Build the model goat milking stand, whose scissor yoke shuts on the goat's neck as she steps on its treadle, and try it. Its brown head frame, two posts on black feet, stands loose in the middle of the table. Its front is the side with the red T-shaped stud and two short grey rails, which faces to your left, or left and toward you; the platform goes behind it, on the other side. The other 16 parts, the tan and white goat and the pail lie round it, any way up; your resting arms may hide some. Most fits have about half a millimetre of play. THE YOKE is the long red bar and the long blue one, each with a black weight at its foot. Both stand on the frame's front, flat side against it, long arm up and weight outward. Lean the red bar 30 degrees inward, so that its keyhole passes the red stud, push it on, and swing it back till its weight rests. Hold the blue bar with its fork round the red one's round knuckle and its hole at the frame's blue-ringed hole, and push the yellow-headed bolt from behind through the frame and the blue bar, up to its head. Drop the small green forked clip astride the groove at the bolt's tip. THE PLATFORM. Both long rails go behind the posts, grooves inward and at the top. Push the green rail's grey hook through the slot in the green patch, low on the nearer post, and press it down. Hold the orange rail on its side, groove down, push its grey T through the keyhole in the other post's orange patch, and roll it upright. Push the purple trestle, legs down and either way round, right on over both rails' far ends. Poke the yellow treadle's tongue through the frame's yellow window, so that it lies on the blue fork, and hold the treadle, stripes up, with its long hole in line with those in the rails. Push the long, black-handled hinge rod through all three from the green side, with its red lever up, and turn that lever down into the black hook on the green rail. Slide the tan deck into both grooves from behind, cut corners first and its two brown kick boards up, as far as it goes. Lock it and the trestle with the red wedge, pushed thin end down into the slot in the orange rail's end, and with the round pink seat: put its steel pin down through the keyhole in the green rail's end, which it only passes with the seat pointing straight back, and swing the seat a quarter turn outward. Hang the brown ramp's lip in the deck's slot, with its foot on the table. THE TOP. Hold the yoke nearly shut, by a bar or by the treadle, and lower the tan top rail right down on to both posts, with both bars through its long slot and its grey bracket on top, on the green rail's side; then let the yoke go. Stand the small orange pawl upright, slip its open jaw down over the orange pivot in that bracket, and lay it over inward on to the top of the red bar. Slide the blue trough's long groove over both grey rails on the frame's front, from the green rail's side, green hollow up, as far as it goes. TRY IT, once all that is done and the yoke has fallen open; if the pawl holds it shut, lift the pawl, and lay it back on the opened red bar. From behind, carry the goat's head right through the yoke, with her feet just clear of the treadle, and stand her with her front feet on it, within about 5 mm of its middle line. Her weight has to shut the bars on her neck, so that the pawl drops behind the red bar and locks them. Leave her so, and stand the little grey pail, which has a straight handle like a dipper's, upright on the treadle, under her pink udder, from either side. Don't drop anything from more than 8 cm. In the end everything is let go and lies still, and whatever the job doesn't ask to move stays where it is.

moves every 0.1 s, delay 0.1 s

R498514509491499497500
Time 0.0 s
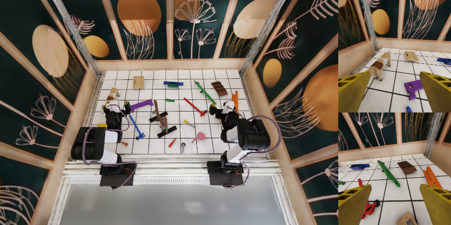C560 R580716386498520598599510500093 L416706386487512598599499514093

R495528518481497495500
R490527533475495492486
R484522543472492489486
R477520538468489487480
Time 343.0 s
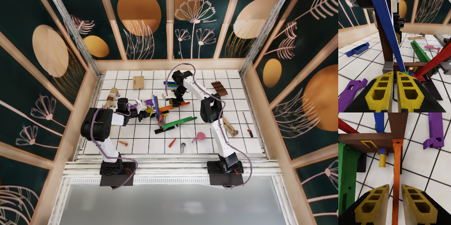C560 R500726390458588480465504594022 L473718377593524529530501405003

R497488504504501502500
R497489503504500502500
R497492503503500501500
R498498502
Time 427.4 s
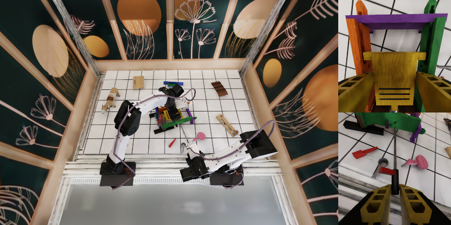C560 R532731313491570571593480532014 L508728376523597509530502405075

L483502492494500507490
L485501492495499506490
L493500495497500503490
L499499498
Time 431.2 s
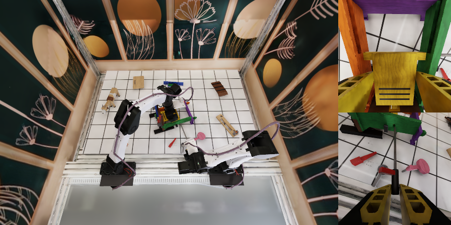C560 R530731318492571570593481530014 L502729374517598502530496405075

hold
hold
hold
hold
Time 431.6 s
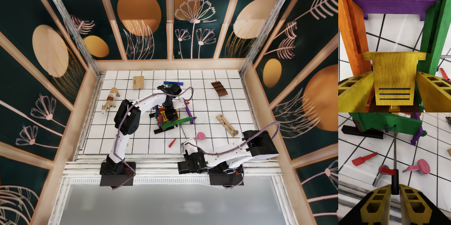C560 R530730318492571570593481530014 L502729374517598502530496405075

hold
R497501503
R494501506500498501490
R495501509500500501490
R498501511
R499502508
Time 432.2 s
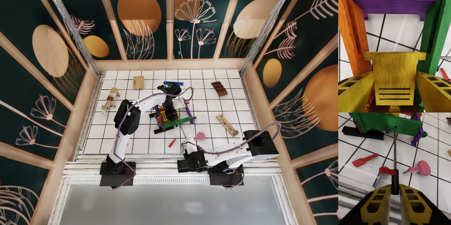C560 R529730319491571570593482530014 L502729374518598502530497405075

R500502504
R502502502
R502503502
R502503502
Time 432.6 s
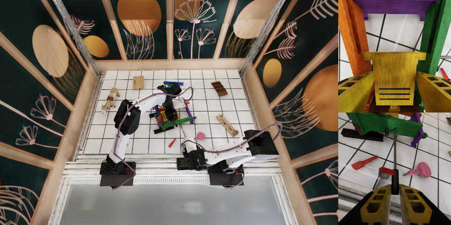C560 R528730320491572569594482530014 L502729374518598502530497405075

R502503502
R502503501
R502503501
R502502501
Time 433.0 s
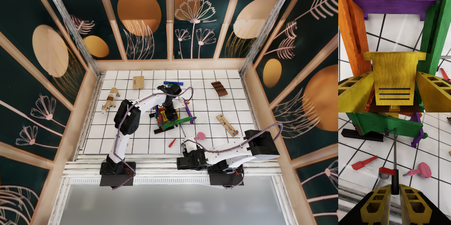C560 R528730321491571569594482530014 L502729374518598502530497405075

R502502500
hold
hold
R499501501
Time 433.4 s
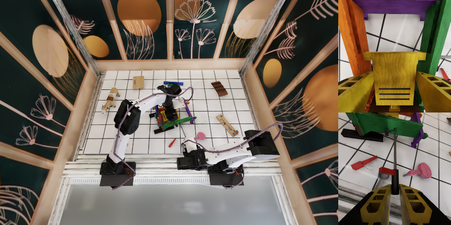C560 R528730321491571570594482531014 L502729374518598502530497405075

R497501503
R496501505
R495501505500499500490
R495501506
R495501506
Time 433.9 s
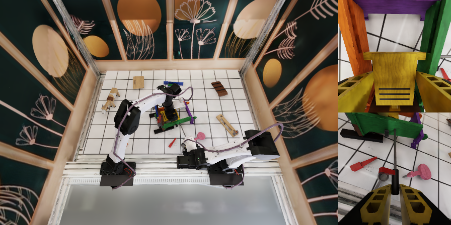C560 R528730322491571570593481531014 L502729374518598502530497405075

R496501505500500501490
R496501504
R497501503
R497501503
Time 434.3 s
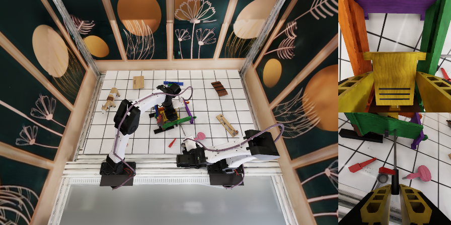C560 R528730323491571570593481531014 L502729375518598502531497405075

R497501502
R496501502
R496501502
R496501502
R496501502
R496501502
R496501502
R496501502
R496501502
R496501502
R496501502
R496501502
R496501502
R495501503
R493501504
R493501505
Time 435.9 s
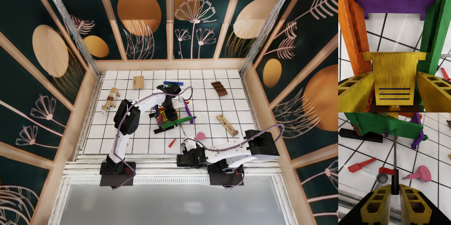C560 R528731323491571570593480532014 L502729375518598502531497405075

R492501506
R492501507
R492501507500501503490
R493501507500502503490 L501501499
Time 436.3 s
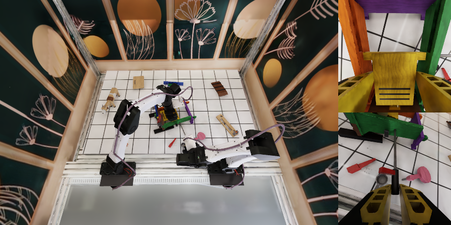C560 R528731324491571570593480532014 L501728375517598503531497405075

R496501504
R497501503
R497501502
R497501502
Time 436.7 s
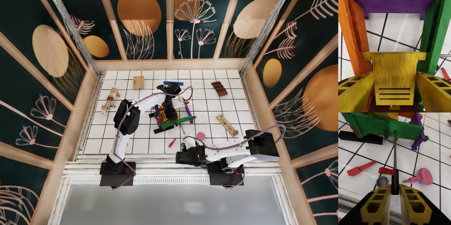C560 R527731325491571570593481531014 L501728375517598503531497405075

R497501502
R497501501
R498501501
R498501501
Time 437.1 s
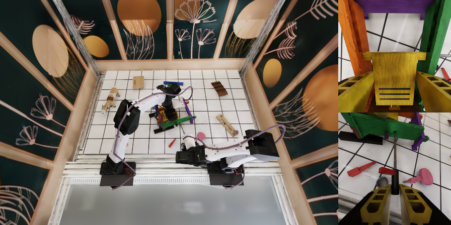C560 R527731326491571570593482531014 L501728375517598503531497405075

hold
hold
hold
hold
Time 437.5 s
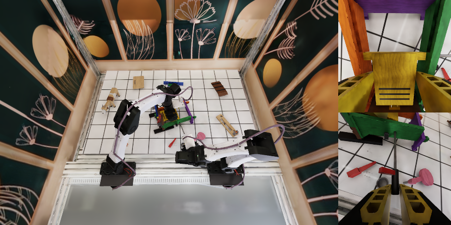C560 R527731326491570570593481530014 L501728375517598503531497405075

hold
R498500502
R496500504499499500490 L500500500
R495500505
R495500506
R497499505500497498490
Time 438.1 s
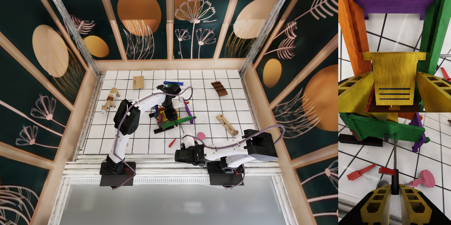C560 R526731327491570570594483530014 L502728375518598502530497405075

R497498505499497498490
R497498505499497498490
R497499505
R497499505
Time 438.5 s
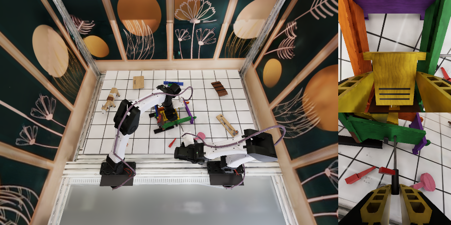C560 R526731330491570570594482530014 L502728375518598502530497405075

R498500505
R498500503499499499490
R499500501
R500499500
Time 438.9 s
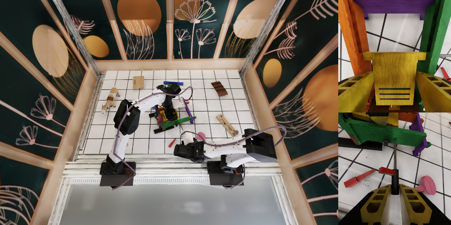C560 R525731332491571570594482530014 L502728375518598502530497405075

hold
hold
hold
hold
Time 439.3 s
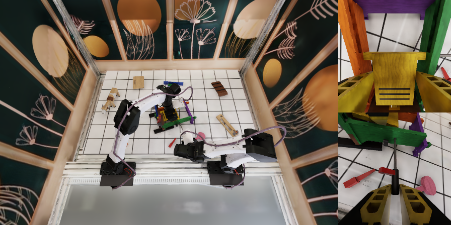C560 R525731332491571570593482531014 L502728375517598502530497405075

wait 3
R497499502
R494499506500498500490
R493499508
R492500509
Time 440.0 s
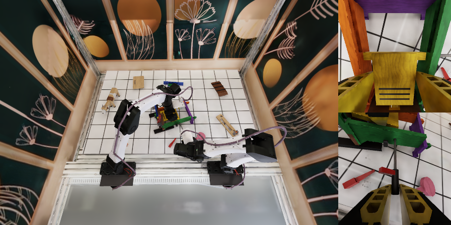C560 R525731332491571570593481531014 L502729375517598502530497405075

R490500511
R489500512500500503490
R488500514500501504490 L502499498
R488500515500501504490 L503500497
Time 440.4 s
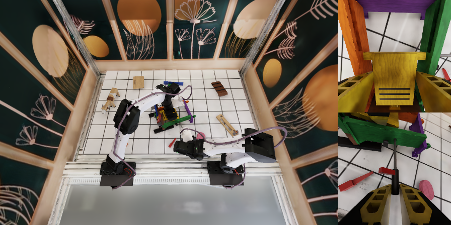C560 R525731335492571570592478533014 L501728376517598503533497406075

R489500514501502505490 L503500496
R491500511501501504490 L502500497
R493500506501501503490 L502500497
R495499504 L501500498
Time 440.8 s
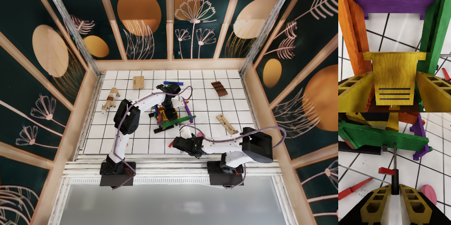C560 R524731338492572569593480532014 L501728376517598503532497405075

R495499503 L501500498
R496499503 L501500498
R495499503 L501500498
R495499503 L501500498
R495499503
R495499503 L501500498
R496499503
R496499502
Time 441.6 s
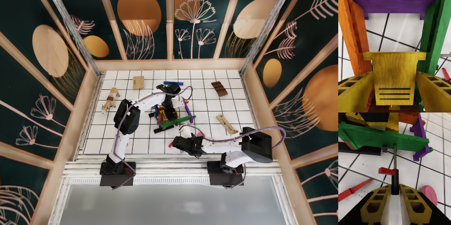C560 R524731338492572569593480532014 L501728376517598503532497405075

R497499501
R497499501
R498499500
R498499500
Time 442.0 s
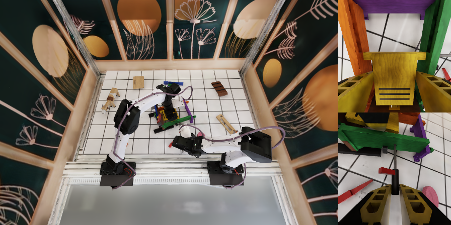C560 R523732339491571569593481531014 L501728376517598503531497405075

R498499500
R498499500
R498499500
R498499500
R498499500
R498499500
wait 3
R497498504
R494498508500498500490
R492498510
R490498513
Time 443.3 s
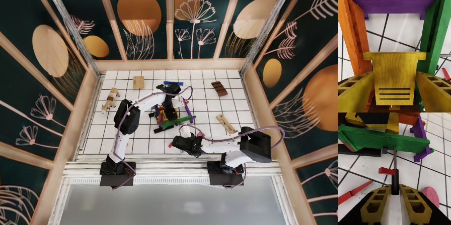C560 R523732340492571570593481531014 L501728375517598503531497405075

R490497514499498500490
R491497513498497500490
R492497513498497500490
R493498513498497501490
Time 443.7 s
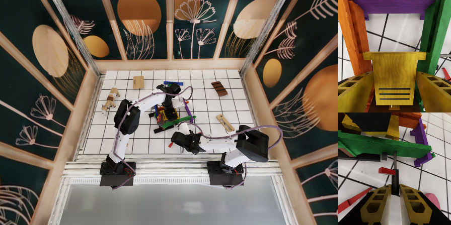C560 R521732343492571570593481531014 L501728375517598503531498405075

R493498512498498501490
R493498513
R494498509499499500490
R496498505
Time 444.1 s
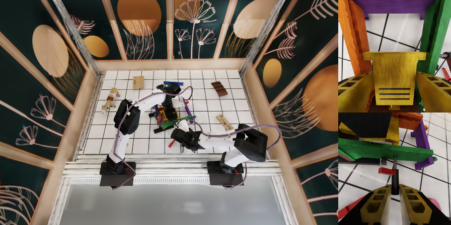C560 R520732347491572568593482531014 L501728375517598503531498405075

R497498502
R498497501
R498498501
R498498501
R498498501
R498498501
R498498501
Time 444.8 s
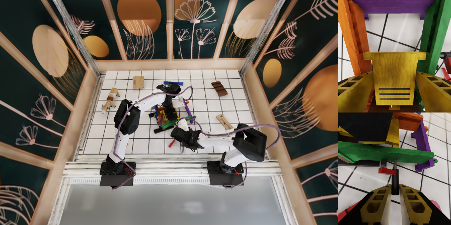C560 R520732347492572568593482531014 L501728375517598503531497405075

R498498501
R498498500
R498498500
R498498500
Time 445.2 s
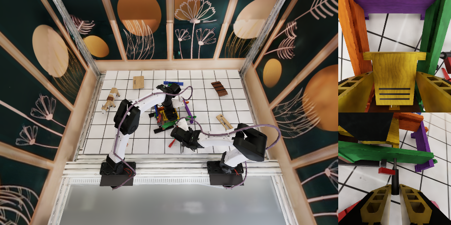C560 R520731348492573568593481531014 L501728375517598503531497405075

R498499500
R498499500
R498499500
R498499500
R496499502
R495498504
R494498505
R494498507
